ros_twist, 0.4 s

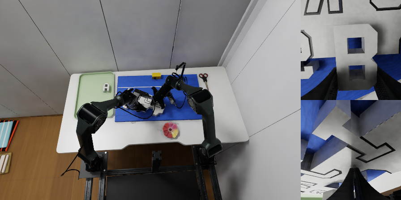R 339 -32 57, -17 51 -84, -95 -32 0, 0. L 308 78 72, 19 -9 -98, -46 -89 -1, 40. Camera -169 14 1057, 47 -3 -88, -6 -100 0

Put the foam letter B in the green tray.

right_twist: {linear: {x: 0.014, y: 0.011, z: 0.061}, angular: {x: 0.07, y: -0.04, z: -0.02}}
right_gripper: {position: 0.000}
left_twist: {linear: {x: 0.029, y: 0.056, z: 0.037}, angular: {x: 0.00, y: -0.01, z: 0.08}}
left_gripper: {position: 0.020}
